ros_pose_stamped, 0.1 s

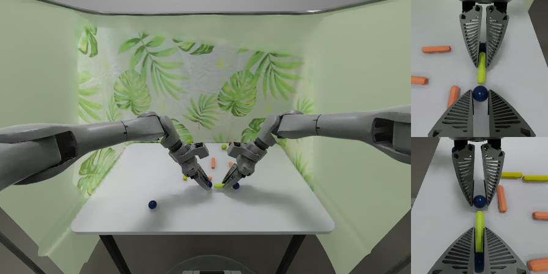R 419 -67 37, -1 50 -86, 100 1 0, 17. L 419 15 36, 2 -50 -87, -100 -6 0, 33. Base. Camera -120 23 596, 86 0 -50, 0 -100 0
right_pose: {position: {x: 0.4193, y: -0.0667, z: 0.0372}, orientation: {x: -0.680, y: -0.685, z: -0.183, w: 0.187}}
right_gripper: {position: 0.0171}
left_pose: {position: {x: 0.4194, y: 0.0150, z: 0.0358}, orientation: {x: 0.703, y: -0.663, z: 0.186, w: 0.179}}
left_gripper: {position: 0.0327}
base: {forward: 0.0000, left: 0.0000, turn_left: 0.000}

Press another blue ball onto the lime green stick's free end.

right_pose: {position: {x: 0.4194, y: -0.0672, z: 0.0373}, orientation: {x: -0.680, y: -0.685, z: -0.183, w: 0.187}}
right_gripper: {position: 0.0000}
left_pose: {position: {x: 0.4194, y: 0.0150, z: 0.0357}, orientation: {x: 0.702, y: -0.664, z: 0.187, w: 0.179}}
left_gripper: {position: 0.0000}
